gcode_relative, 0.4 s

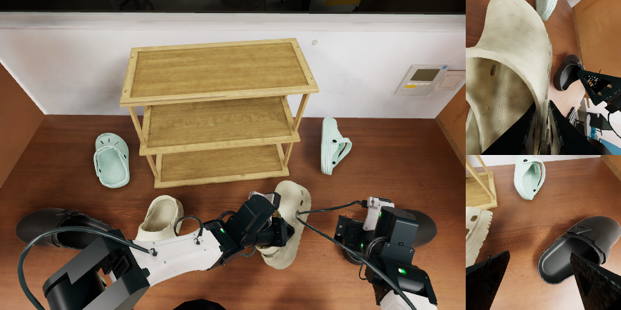R 253 -309 130, 68 -17 -71, -22 -97 3, 93. L 247 -129 106, 29 -76 -58, -25 -65 72, 15. Camera -11 9 786, 59 1 -80, 2 -100 0

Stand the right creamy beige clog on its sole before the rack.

T2 G91 G1 X0.6 Y-1.0 Z1.3 A0.4 B0.0 C0.1 S0.0
